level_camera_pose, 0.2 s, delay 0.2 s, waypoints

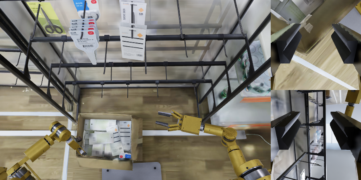R 115 1288 310, -94 20 27, -28 -3 -96, 43. L -365 1587 166, 19 96 -22, 64 -29 -71, 44. Camera 1909, -1 94 35, 100 1 0
R529822327406520527472497404043 L409897291519596478564471429044

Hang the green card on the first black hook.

R529822327406521526473497404045 L409898291519596478564471429045
